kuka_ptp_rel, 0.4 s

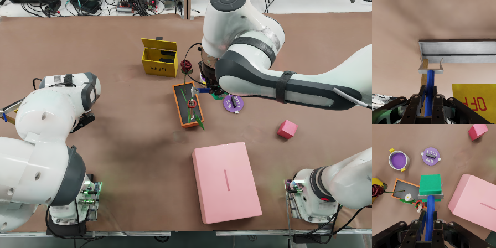R joints 32 -3 24 -109 1 107 115, 295 -64 372, 0 0 -100, -84 -54 0, 16. L joints 60 -39 -76 -159 147 183 -23, 373 546 140, 57 38 -72, -55 83 1, 15. Camera -77 22 1045, 34 0 -94, -1 -100 0

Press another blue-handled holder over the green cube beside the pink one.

R: GRIP(0.0)
L: PTP_REL {A1 -0.06, A2 0.04, A3 0.09, A4 -0.14, A5 -0.14, A6 -0.10, A7 0.19}
L: GRIP(0.2)
